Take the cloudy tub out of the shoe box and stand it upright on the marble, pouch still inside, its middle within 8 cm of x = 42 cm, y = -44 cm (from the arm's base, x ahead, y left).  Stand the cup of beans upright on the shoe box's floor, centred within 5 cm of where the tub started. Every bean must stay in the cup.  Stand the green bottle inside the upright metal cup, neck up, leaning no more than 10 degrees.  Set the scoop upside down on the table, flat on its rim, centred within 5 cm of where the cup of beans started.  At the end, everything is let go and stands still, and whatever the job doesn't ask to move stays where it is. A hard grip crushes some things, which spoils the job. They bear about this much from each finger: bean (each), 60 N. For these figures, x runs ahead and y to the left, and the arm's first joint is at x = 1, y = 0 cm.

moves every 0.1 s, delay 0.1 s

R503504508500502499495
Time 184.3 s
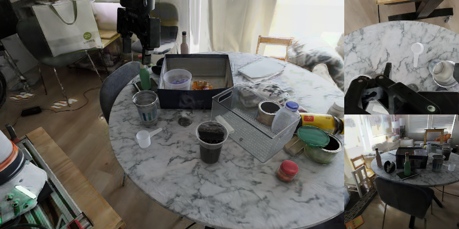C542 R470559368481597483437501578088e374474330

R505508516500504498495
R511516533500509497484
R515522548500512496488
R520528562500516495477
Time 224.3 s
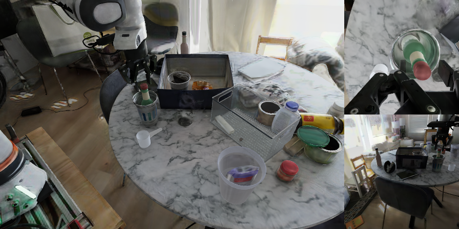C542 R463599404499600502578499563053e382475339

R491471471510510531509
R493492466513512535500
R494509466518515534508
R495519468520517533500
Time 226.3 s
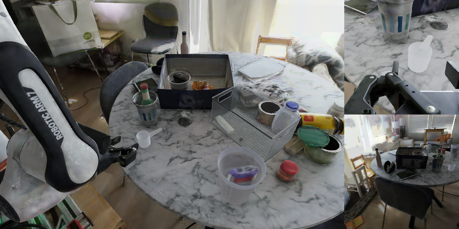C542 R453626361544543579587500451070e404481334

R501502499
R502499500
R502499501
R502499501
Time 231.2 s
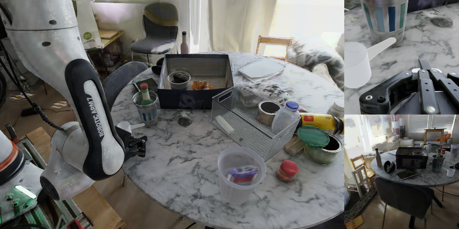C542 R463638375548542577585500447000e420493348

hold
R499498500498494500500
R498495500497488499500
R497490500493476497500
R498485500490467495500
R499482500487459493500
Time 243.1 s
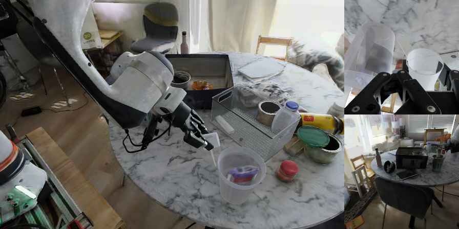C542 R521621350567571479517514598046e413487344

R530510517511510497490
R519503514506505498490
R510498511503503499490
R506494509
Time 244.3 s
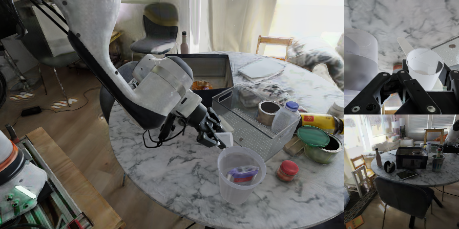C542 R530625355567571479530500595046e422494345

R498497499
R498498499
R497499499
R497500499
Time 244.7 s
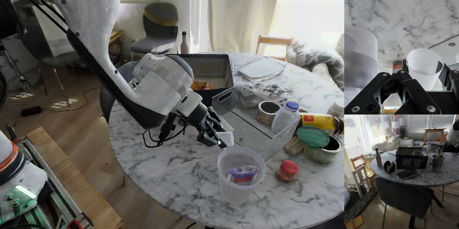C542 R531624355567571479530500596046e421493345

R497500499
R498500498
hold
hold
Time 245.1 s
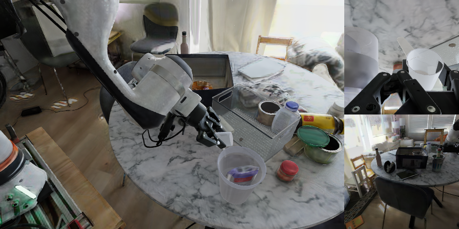C542 R530624355567571479530500596046e421493345

hold
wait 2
R500507501
R500513501
R498518502
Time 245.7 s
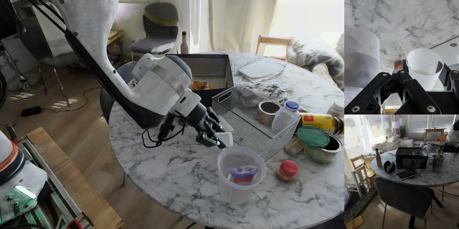C542 R530624354567571478530501595046e421493345

R497523503
R492526505
R489526506
R487527507
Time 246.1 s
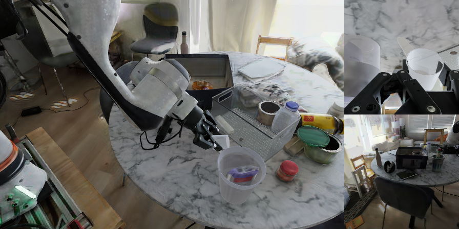C542 R528628355567571477530502595046e422494346

R485530507
R484534507503500501490
R485537506503500501490
R489537504503500501490
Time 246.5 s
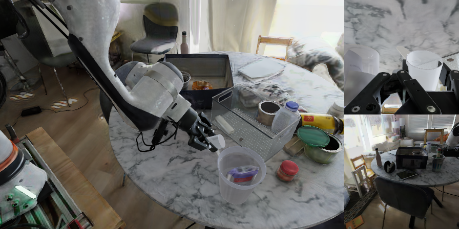C542 R524632357568570478529502596046e422494347

R492535503e519517496
R496528502e517514495
R499522501
R500517500503501501527
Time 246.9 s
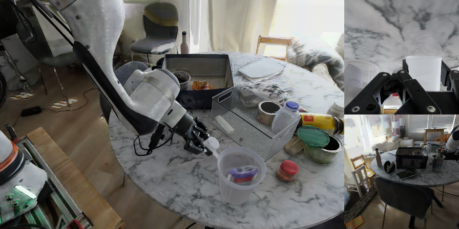C542 R521638358568570478529502596046e425496346

R501514500503501501527
R502512501503500501527
R502511502503500500518
R503509502502500500509
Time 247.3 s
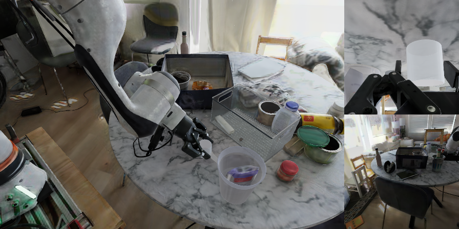C542 R520639357567570478530502595068e426497346

R505506503
R505503503
R504501503
R502500502
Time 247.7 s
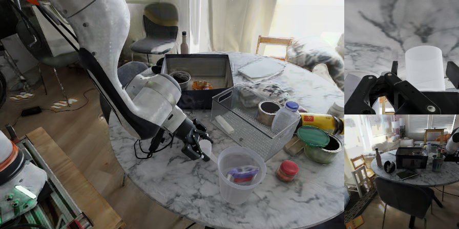C542 R521641358567571478530500595072e427499346

hold
hold
hold
hold
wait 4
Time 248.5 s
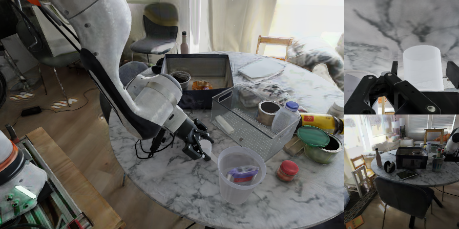C542 R522642358568571479530500595072e427499346

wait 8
R494490500
R490482502
R480463504
R471446506
R471432504499501500506
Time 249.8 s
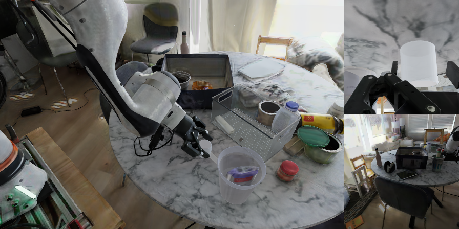C542 R520638360568571480529499596072e424496346

R473424501499501500506
R478434497498501500506
R481447494
R484469493
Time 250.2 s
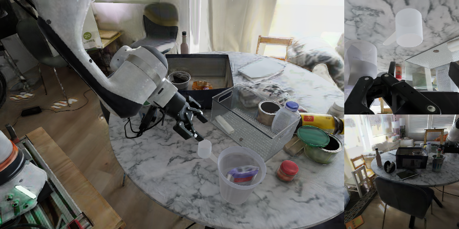C542 R516619363568571481529498596080e411486343

R488485493
R491496494
R493500495
R495500495
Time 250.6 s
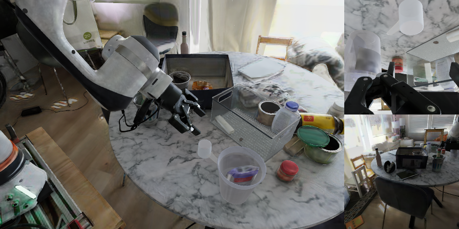C542 R513613362568570480529499596080e404482342

R496499496
R497498497
R498498498
R498498498
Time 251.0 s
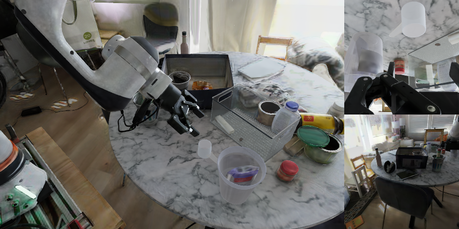C542 R512613361567571479530500596080e404482342

R499498498
hold
hold
hold
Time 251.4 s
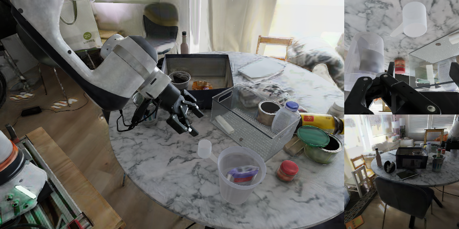C542 R512613361567571479530500595080e403482342

hold
hold
hold
hold
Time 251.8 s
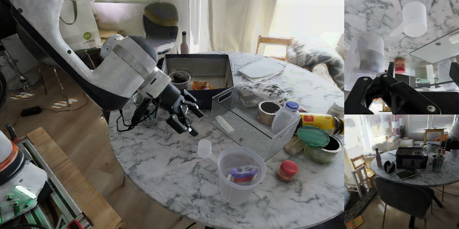C542 R512613361567571479530500595080e403482342

hold
hold
hold
hold
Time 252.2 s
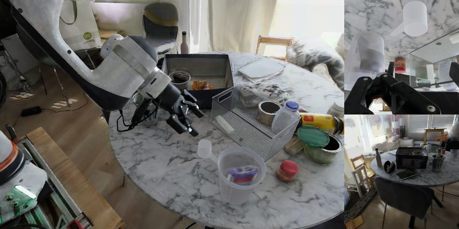C542 R512613361567571479530500595080e403482342

hold
hold
hold
hold
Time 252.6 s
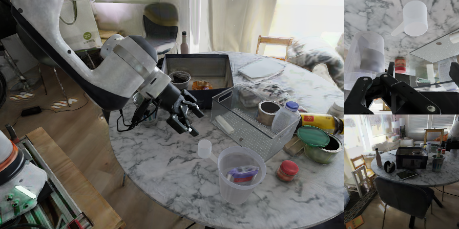C542 R512613361567571479530500595080e403482342

done
